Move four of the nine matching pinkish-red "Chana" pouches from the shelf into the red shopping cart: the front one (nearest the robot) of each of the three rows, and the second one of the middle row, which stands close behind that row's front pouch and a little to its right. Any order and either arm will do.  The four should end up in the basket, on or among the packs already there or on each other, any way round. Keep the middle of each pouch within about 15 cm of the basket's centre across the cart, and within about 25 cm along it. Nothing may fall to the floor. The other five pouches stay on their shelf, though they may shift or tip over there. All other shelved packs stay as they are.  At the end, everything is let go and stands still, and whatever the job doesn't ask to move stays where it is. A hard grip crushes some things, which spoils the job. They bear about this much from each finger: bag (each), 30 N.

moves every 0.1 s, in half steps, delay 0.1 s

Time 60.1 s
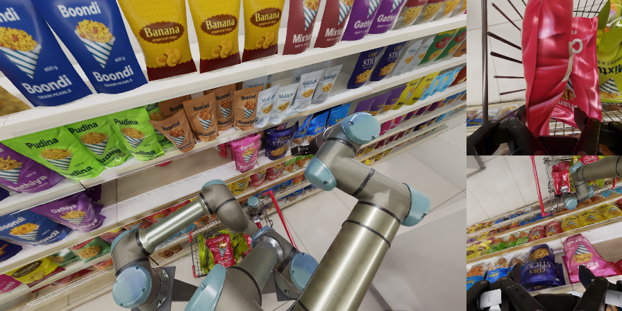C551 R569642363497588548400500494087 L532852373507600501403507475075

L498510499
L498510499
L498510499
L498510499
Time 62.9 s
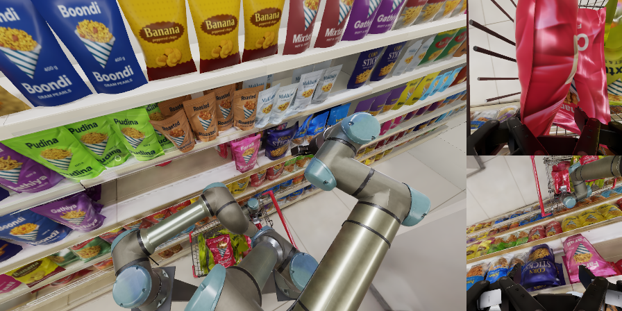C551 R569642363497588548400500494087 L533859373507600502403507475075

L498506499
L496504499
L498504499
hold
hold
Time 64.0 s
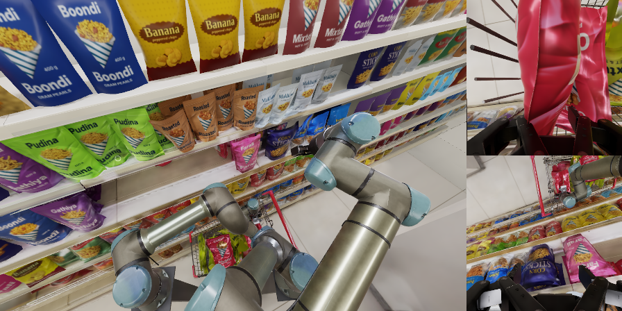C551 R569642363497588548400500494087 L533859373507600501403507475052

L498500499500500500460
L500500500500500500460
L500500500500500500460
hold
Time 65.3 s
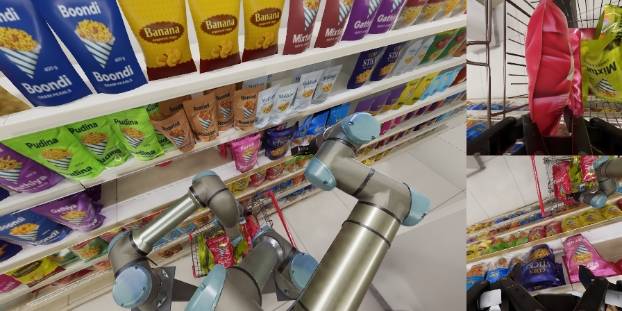C551 R569642363497588548400500494087 L520830369536593510410537476044

hold
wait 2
L482496491499504498490
L435490465496516491490
L380472433493528481490
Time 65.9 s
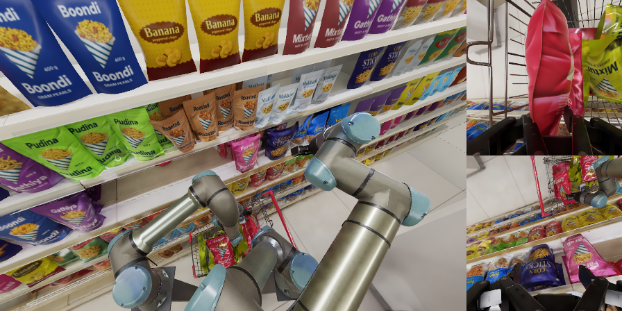C551 R569642363497588548400500494087 L516830367538592508410539478044

L355450409495534474490
L364436406497532472490
L408444428500524479490
L458468465501512490490
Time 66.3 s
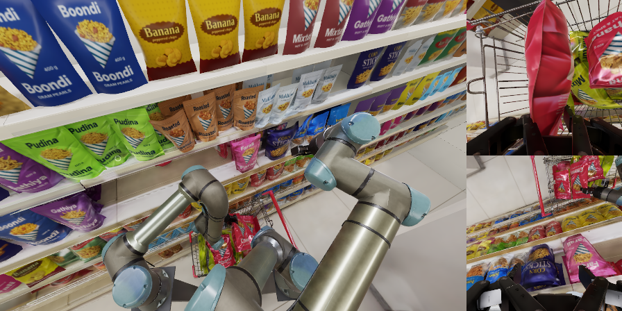C551 R569642363497588548400500494087 L491820351552585496415552495044

L493490494
L503498503
hold
hold
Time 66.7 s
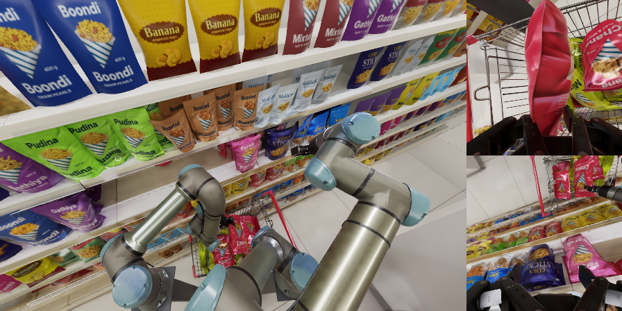C551 R569642363497588548400500494087 L490819350553585496415553496044

hold
L499532502
L495604503
L487670496
L480660490
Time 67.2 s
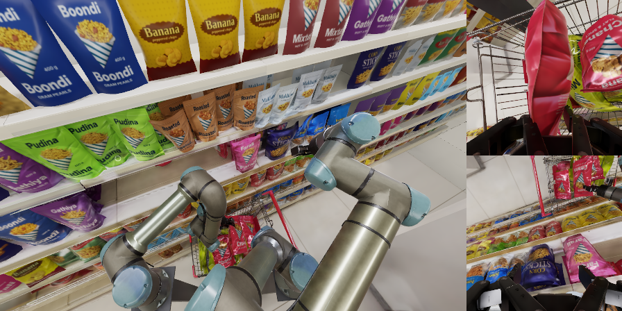C551 R569642363497588548400500494087 L490834350553585496415553496044

L486586492
L495524496
hold
hold
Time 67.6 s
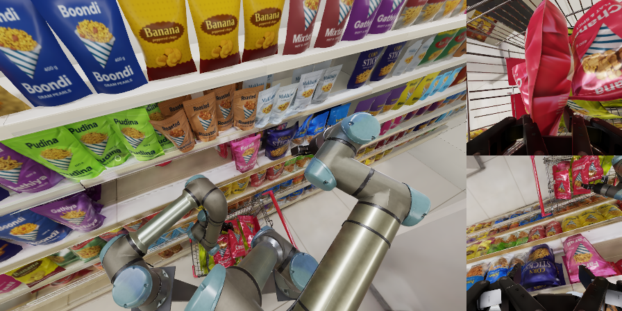C551 R569642363497588548400500494087 L488845349553585496415553496044

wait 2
L500504500
L500506500
L500506500
L500506500
L500506500
L498506499
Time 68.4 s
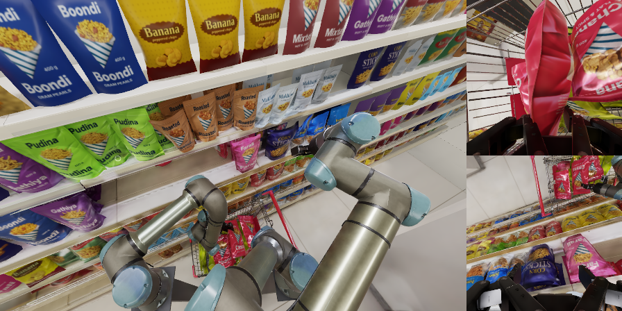C551 R569642363497588548400500494087 L488846349553584496415553496044

L498506499
L500506500
L500506500
L498506499
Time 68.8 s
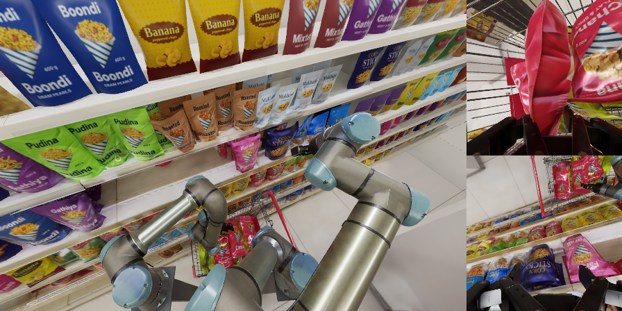C551 R569642363497588548400500494087 L488847349553584496415553496044

L498506499
L500506500
L500506500
L500506500
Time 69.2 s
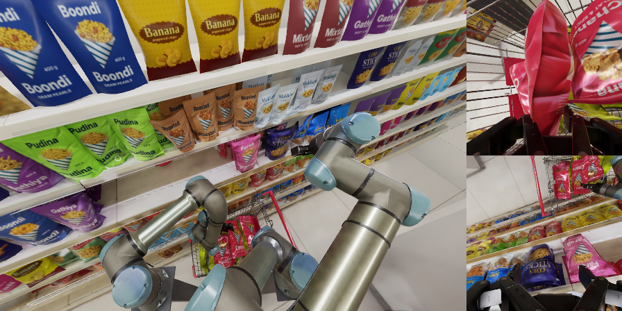C551 R569642363497588548400500494087 L488848349553584496415553496044

L498504499
L500504500
L498506499
L500508500
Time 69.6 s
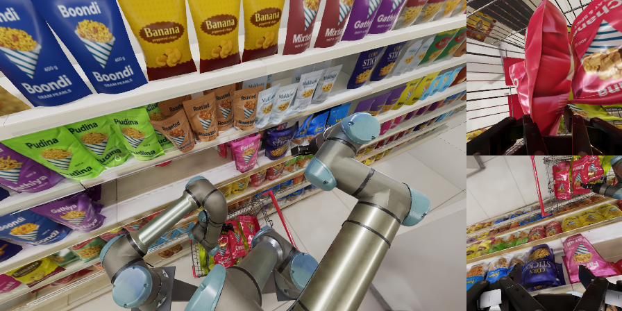C551 R569642363497588548400500494087 L488849349553584496415553496044

L498508499
L500506500
L498506499
L500506500
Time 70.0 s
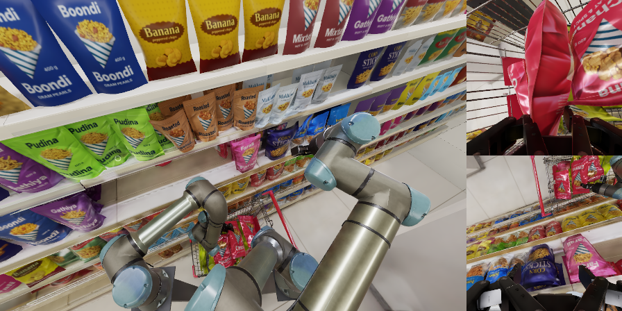C551 R569642363497588548400500494087 L488850349553584496415553496044

L498506499
L498506499
L498506499
L500500500
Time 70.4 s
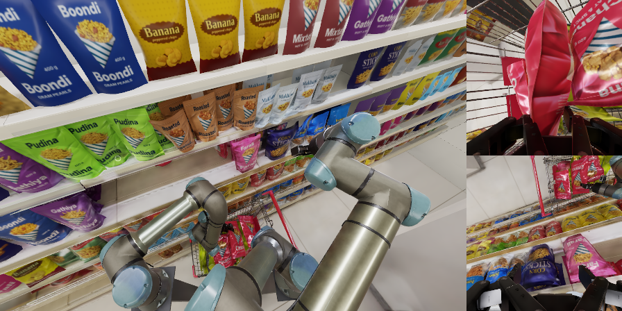C551 R569642363497588548400500494087 L488851349553584496415553496044

L500500500
hold
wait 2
L500500500500500500540
L500498500500500500540
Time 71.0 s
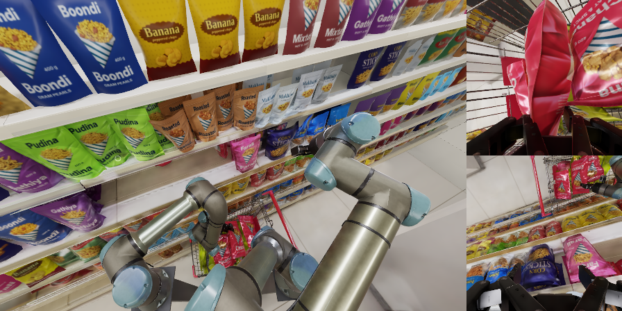C551 R569642363497588548400500494087 L488851349553584496415553496044

L500498500500500500540
L500498500500500500536
L481464503500500500522
L462430504500500500509
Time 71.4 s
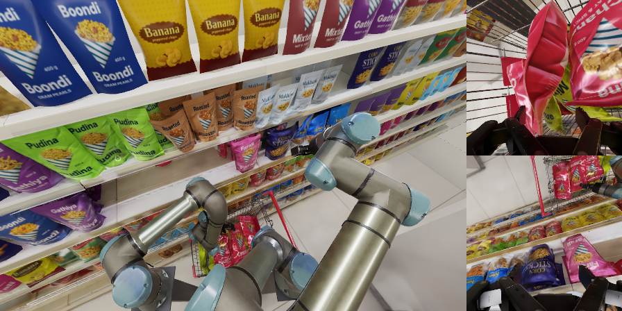C551 R569642363497588548400500494087 L488850349553585496415553496082

L446394506
L448384506
L468376503
L487376503
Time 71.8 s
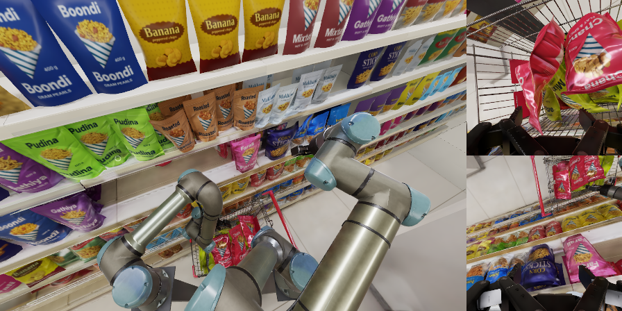C551 R569642363497588548400500494087 L479832350553585496415553496087

L502422501
L502466501
hold
hold
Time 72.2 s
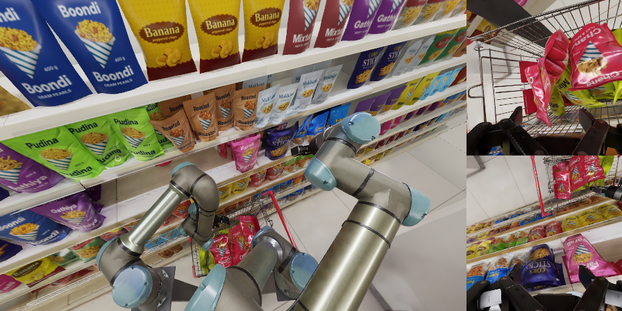C551 R569642363497588548400500494087 L479820350553584496415553496087

L493478509505500495500
L475412528518500486500
L448320552534500474500
L417240560553500467500
L388198543566500467500
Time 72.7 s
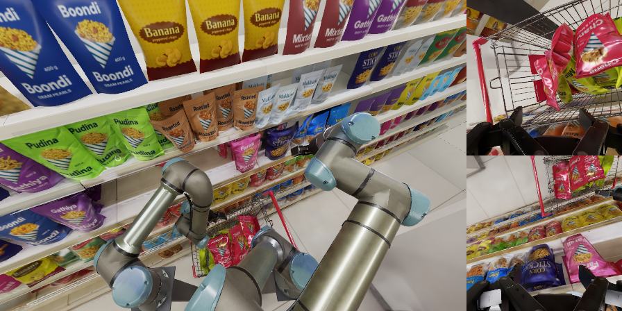C551 R569642363497588548400500494087 L471793357564576511423564507087

L420300519545500479500
L413302498546500484500
L408302480551500487500
L388266464562498486500
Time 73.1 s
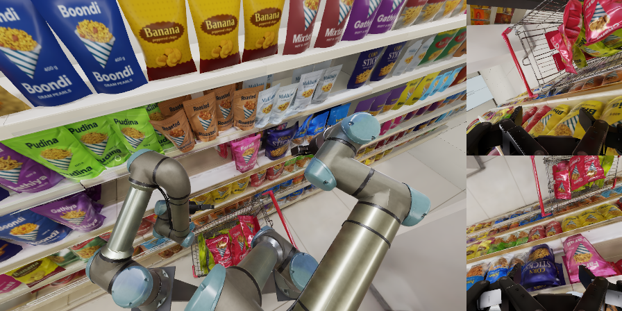C551 R569642363497588548400500494087 L453751358573559534432567530087

L429354465541498493500
L466434480518498497500
L491484495
L500498500
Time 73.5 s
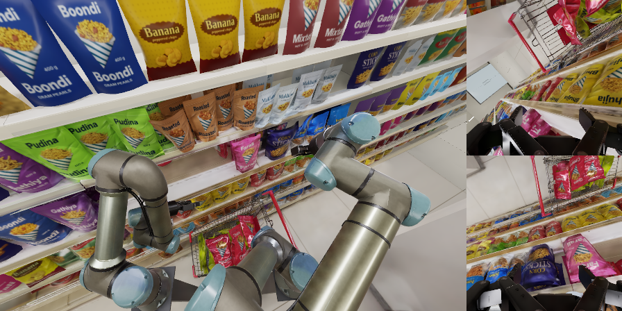C551 R569642363497588548400500494087 L444733354574550545433563540087

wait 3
L490498522506496502500
L462490577520486503500
L413476652538472506500
L355456711553458511500
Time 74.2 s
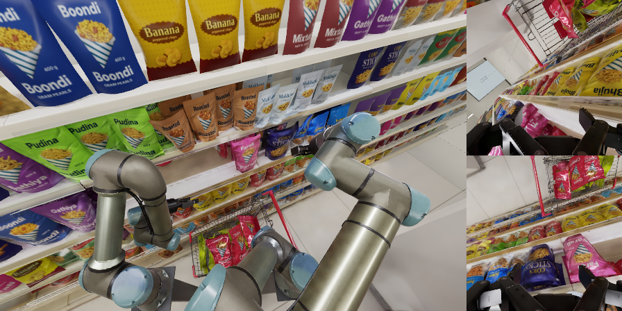C551 R569642363497588548400500494087 L438731367569546556429557542087

L295436735562448515500
L354454650542464512500
L325438636541462516500
L289420630544456521500
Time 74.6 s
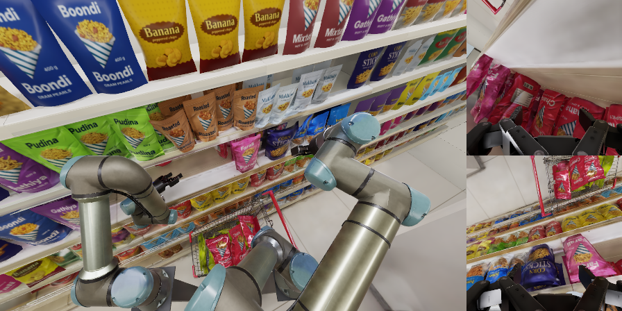C551 R569642363497588548400500494087 L409721398549529582415539537087

L310428613538462519500
L329434575531466517500
L344436554527470516500
L338434552527468516500
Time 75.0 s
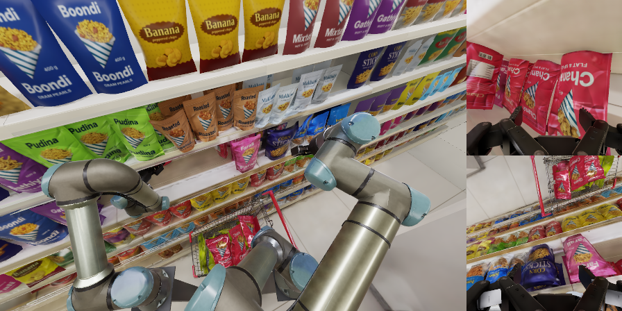C551 R569642363497588548400500494087 L377708416526514595405522523087

L428472519510486507500
L482496503
hold
hold
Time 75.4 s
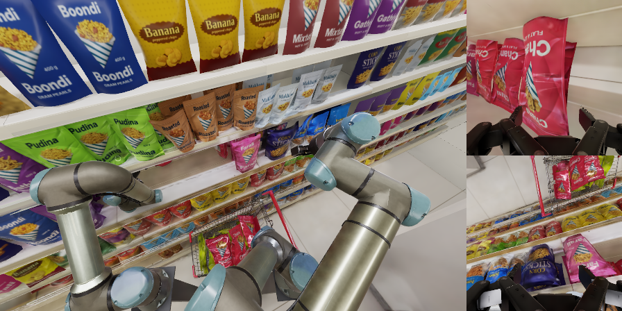C551 R569642363497588548400500494087 L362702420516507598402516515087

hold
L501502540
L506502612
L510500642
L509500594
L503502528
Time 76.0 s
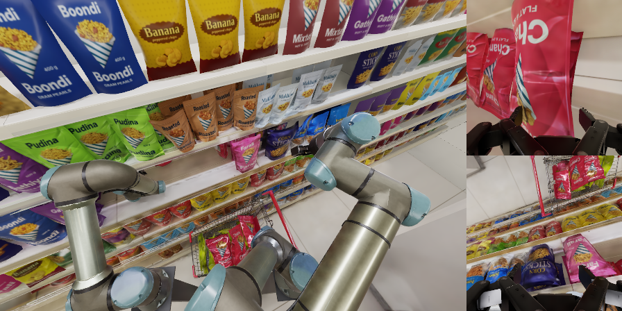C551 R569642363497588548400500494087 L363702437516507598402516515087

hold
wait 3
L527504493500510500500
L579502479500530500500
L597500471500538500500
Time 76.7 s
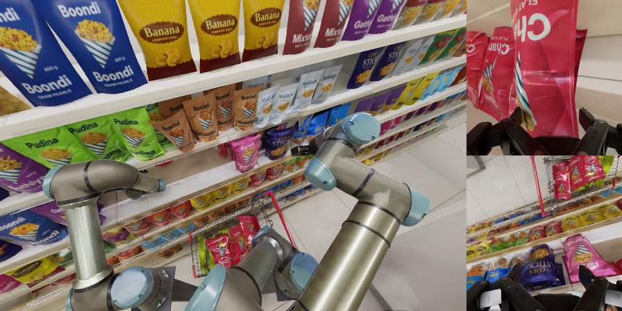C551 R569642363497588548400500494087 L366703438520507598403516519087

L566498479499526502500
L521496493502508501500
L502496501
hold
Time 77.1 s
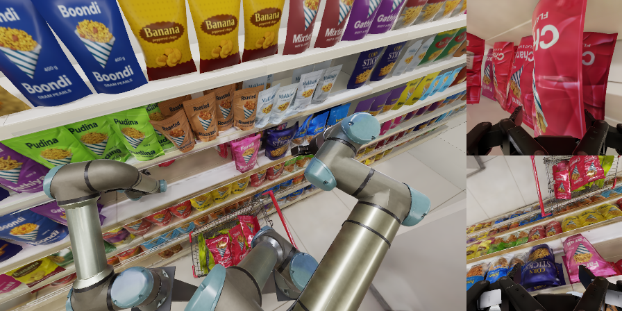C551 R569642363497588548400500494087 L376703435533507594407516532087

hold
hold
L498498506500498500480
L495498511500496500480
